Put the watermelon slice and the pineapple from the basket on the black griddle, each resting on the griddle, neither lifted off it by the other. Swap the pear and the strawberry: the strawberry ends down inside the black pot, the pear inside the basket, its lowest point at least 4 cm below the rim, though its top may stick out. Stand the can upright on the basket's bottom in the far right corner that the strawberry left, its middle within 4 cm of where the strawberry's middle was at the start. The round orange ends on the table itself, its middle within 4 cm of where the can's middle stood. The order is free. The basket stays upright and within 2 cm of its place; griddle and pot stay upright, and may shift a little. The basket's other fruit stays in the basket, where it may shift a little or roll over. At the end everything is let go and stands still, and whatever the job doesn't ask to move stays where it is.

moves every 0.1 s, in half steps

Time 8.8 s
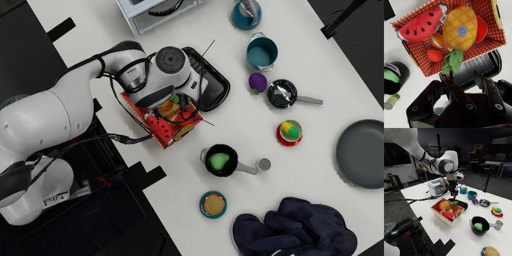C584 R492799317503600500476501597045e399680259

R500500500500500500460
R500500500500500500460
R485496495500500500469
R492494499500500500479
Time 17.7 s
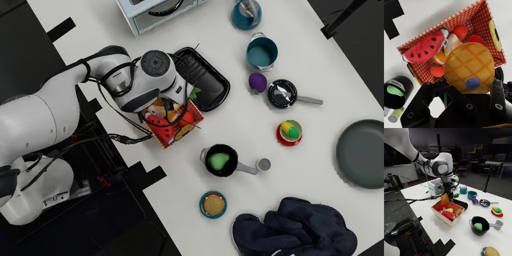C584 R481799314500600498480502598070e393677256

R587426531504494501490
R596470533504492501490
R600502534503492504490
R576516529503492504490
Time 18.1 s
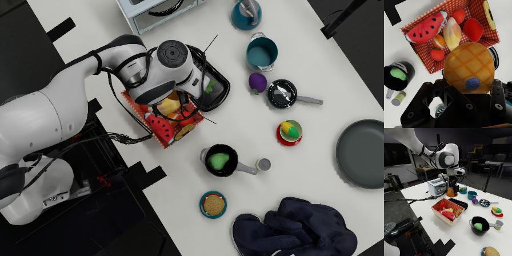C584 R493791317502600499480502598070e398679258

R574532529503492506490
R574542529503492504490
R581548530503490504490
R568540526503490504490
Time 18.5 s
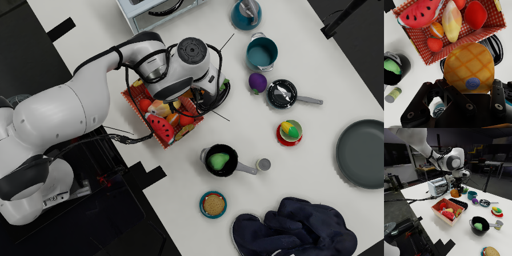C584 R503797320501600498479502598070e407684263

R564552525502490502490
R559562524504492501490
R559572524504492501490
R553560521504492499490
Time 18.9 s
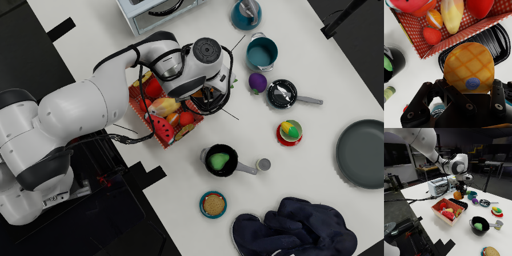C584 R509804322499600497479502598070e415689267

R549570522506492499490
R544576520506490497490
R542586519506490497490
R533572516506490497490
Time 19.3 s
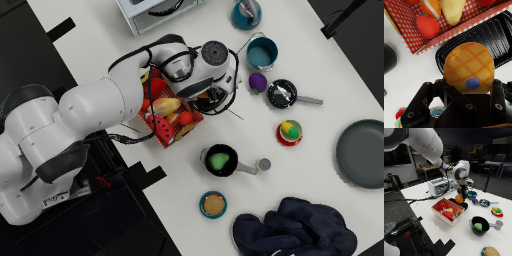C584 R514817323498600497478503597070e423696271

R529570515506492497490
R523564514506492497490
R521558512506492497490
R518552511508492497490
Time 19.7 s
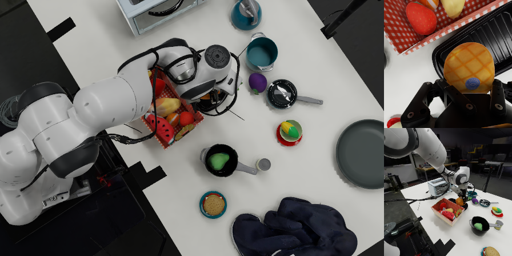C584 R516827324498600497477503597070e427701274

R516534509508492497490
R514528508508492497490
R512522508506494497490
R512520508506494497490
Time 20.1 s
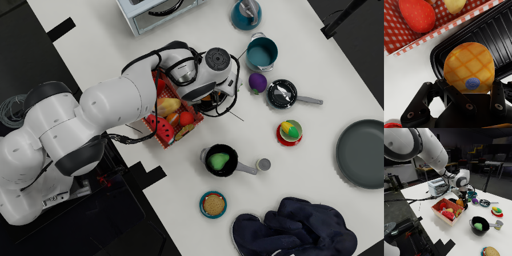C584 R517831324498600497477502597070e429704274

R510518508506494497490
R510518508506494497490
R510520508508494497490
R510520508507494495490
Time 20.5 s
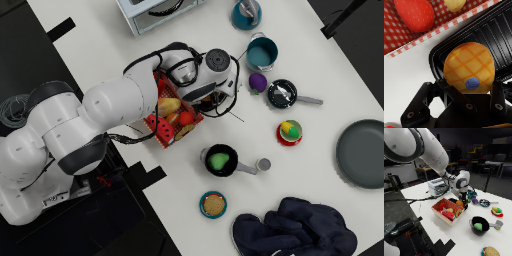C584 R517834324498600497476502597070e430705275

R510518508505494495490
R509514506506494497490
R507508507506494497490
R510502508506494497490
